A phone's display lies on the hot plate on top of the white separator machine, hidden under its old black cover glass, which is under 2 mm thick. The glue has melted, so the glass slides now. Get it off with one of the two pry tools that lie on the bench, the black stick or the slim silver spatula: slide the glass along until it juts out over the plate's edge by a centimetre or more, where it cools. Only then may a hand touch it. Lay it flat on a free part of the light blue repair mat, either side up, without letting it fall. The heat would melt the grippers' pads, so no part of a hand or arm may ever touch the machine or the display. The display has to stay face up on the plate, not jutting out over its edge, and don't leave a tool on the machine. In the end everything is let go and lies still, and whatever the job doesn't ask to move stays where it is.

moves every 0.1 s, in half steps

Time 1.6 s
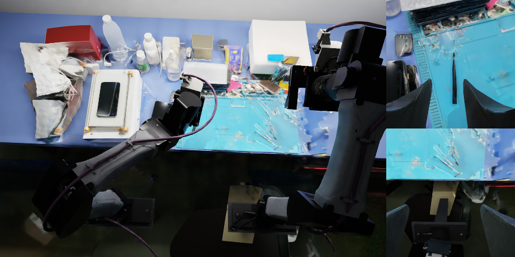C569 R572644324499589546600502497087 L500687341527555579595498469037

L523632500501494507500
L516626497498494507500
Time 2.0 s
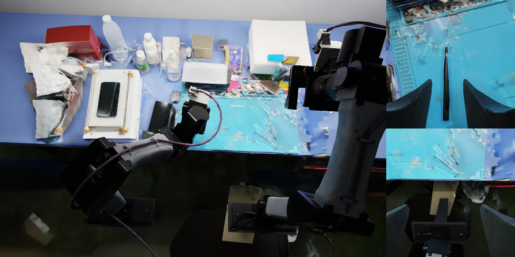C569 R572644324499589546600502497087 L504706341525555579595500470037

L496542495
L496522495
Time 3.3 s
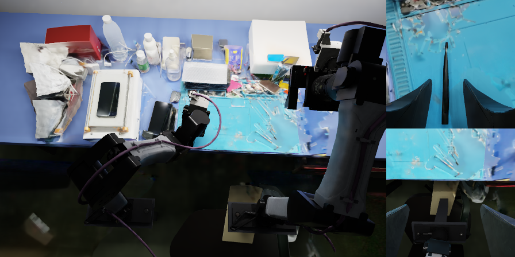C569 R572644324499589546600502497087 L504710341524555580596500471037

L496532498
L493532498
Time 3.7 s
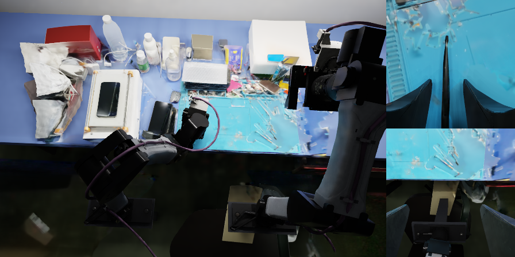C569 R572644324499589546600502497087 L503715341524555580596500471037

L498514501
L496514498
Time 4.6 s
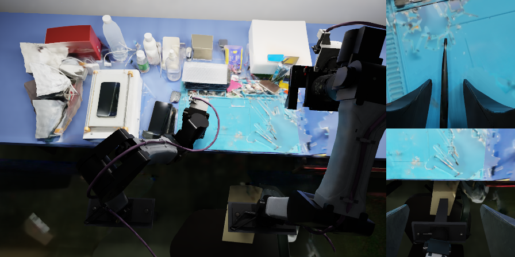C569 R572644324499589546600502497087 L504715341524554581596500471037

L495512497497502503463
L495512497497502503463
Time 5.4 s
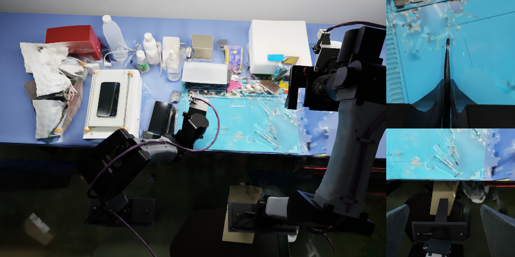C569 R572644324499589546600502497087 L504715341524555580596500472006

L496442495497504503495
L500406500499506498495
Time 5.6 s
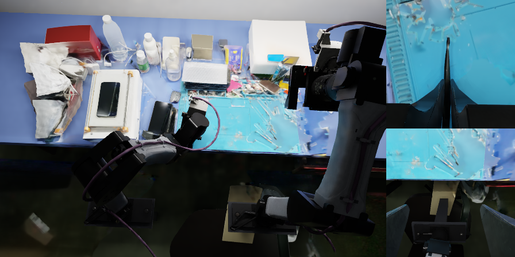C569 R572644324499589546600502497087 L501715338521560577596504471006

L497362513499518496495
L495324529501530492495
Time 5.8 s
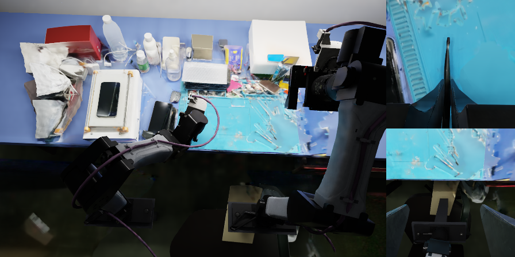C569 R572644324499589546600502497087 L498713336519567572595507469006

L492292545501542489495
L491286543500554487495
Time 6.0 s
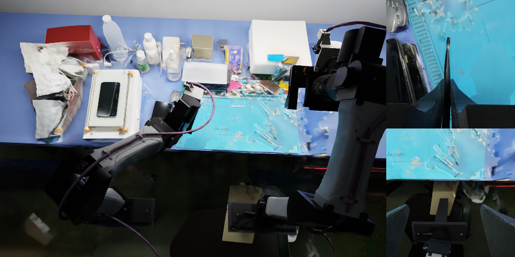C569 R572644324499589546600502497087 L493699338523573564592505461006

L482298538498562494495
L475306533497568500495
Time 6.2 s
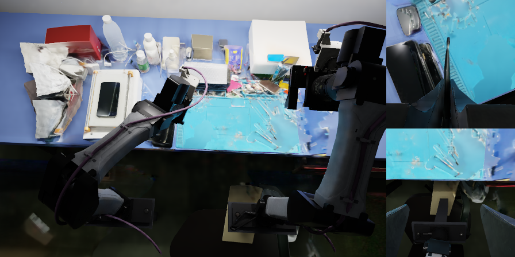C569 R572644324499589546600502497087 L487688339528579554587504450006

L458320534497572513495
L444338543500576523495
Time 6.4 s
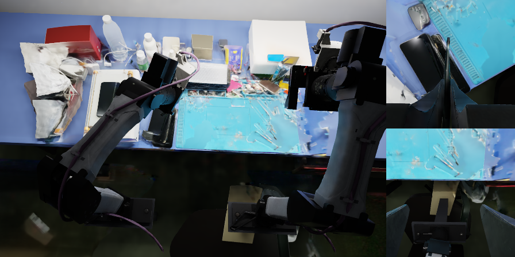C569 R572644324499589546600502497087 L481676340530586542578503438006

L424380546503576539495
L412404551507574551495
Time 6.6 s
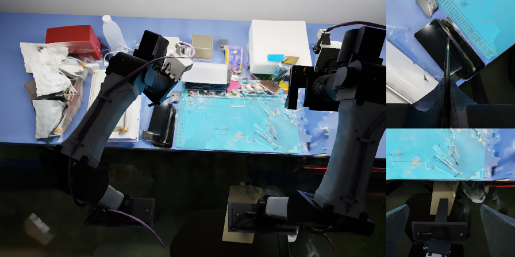C569 R572644324499589546600502497087 L474669341526592530566506425006

L401426552512572560495
L389440557516568567495
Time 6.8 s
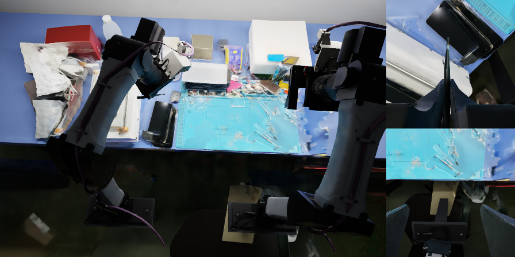C569 R572644324499589546600502497087 L467666343516596522550511414006

L375450555518564573495
L366452554516562577495
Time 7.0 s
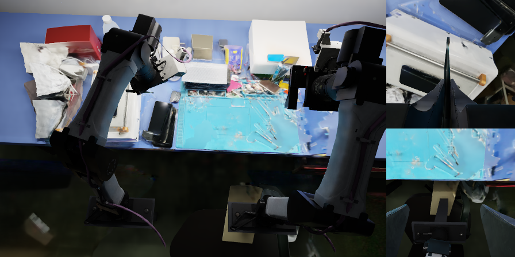C569 R572644324499589546600502497087 L458666346503598520533518407006

L363452550511560581495
L360450549508558583495
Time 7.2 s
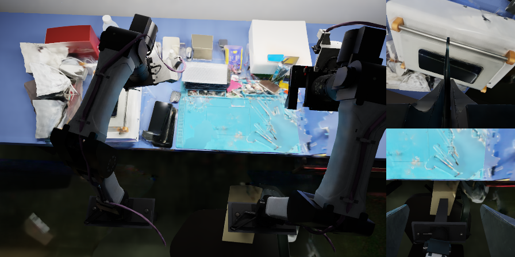C569 R572644324499589546600502497087 L448665349487597521515523404006

L362450542506556583495
L364456536500554582495
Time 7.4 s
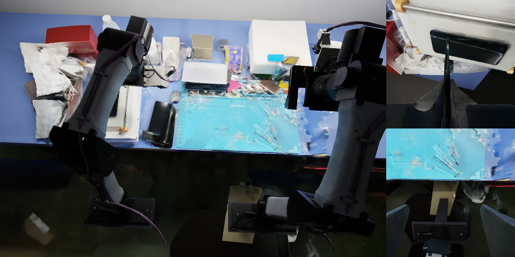C569 R572644324499589546600502497087 L438666352471593522497522403006

L395474529492544566495
L425484522486534550495
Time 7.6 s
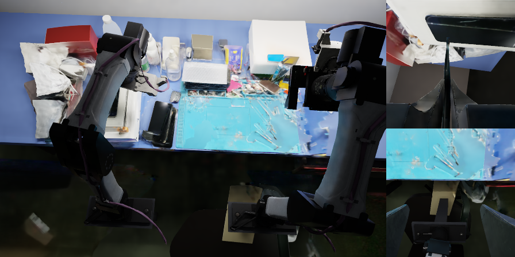C569 R572644324499589546600502497087 L430667354459589521483515403006

L460492514491522530495
L482506509495512519495
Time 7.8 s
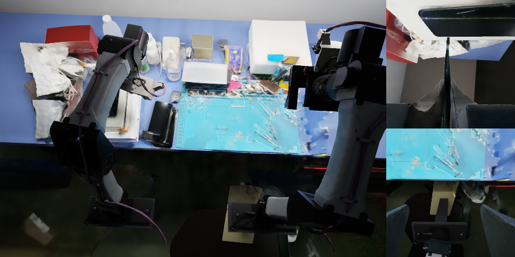C569 R572644324499589546600502497087 L428669355453586519477509403006

L495514504499506511495
L503514500505502506495
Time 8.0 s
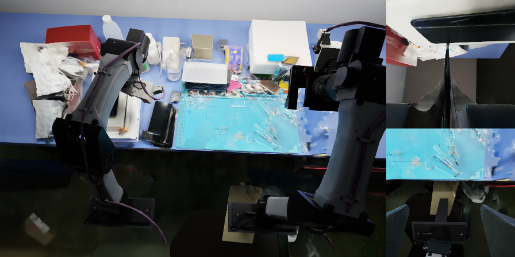C569 R572644324499589546600502497087 L427672354451586517476505403006

L506510498508502504495
L509508495510502502495
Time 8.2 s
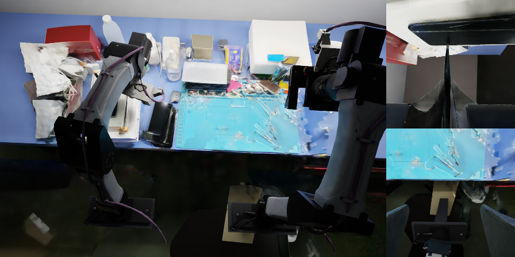C569 R572644324499589546600502497087 L427673355447583518475505403006

L511506494507500497495
L511506494504498492495
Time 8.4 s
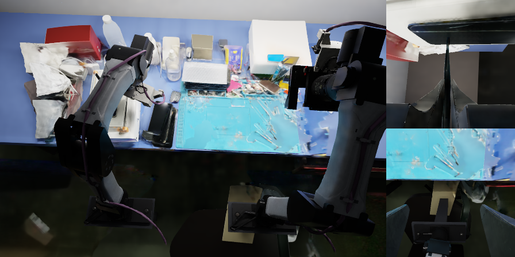C569 R572644324499589546600502497087 L427673354446582520474506404006

L511504494504498489495
L509504495504498489495
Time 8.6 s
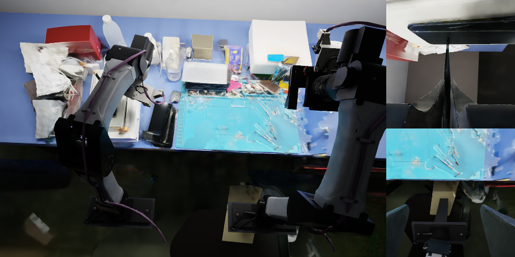C569 R572644324499589546600502497087 L427673354446582520474506404006

L509504495504498489495
L512504496503498487495
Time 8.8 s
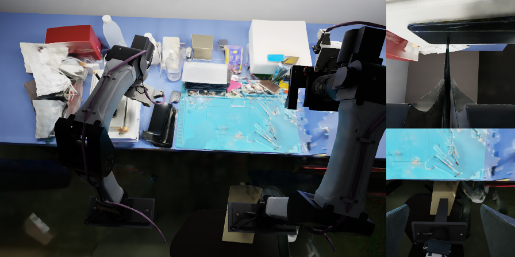C569 R572644324499589546600502497087 L427673354445581520474506404006

L512504496503498487495
L510504497503498487495
L511504494503500487495
